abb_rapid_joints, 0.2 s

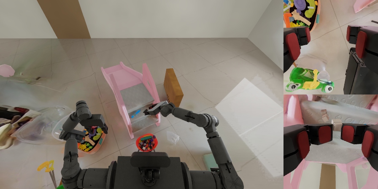R joints 10 100 124 52 139 -21 2, 673 -26 460, 45 36 -82, -64 77 -1, 2. L joints -149 -61 126 -112 -72 133 -66, 384 441 520, 1 2 -100, 1 -100 -2, 106. Camera -65 25 1623, 63 2 -77, 2 -100 -1
T_ROB_R: MoveAbsJ [9.8,99.5,123.5,52.1,138.7,-21.0,1.7], vmax, fine, tool0;
T_ROB_R: g_MoveTo 2.3;
T_ROB_L: MoveAbsJ [-148.8,-61.0,126.3,-112.4,-71.7,133.0,-65.7], vmax, fine, tool0;
T_ROB_L: g_MoveTo 106.0;

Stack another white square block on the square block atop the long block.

T_ROB_R: MoveAbsJ [3.1,103.7,121.6,41.2,138.5,-21.1,5.1], vmax, fine, tool0;
T_ROB_R: g_MoveTo 0.0;
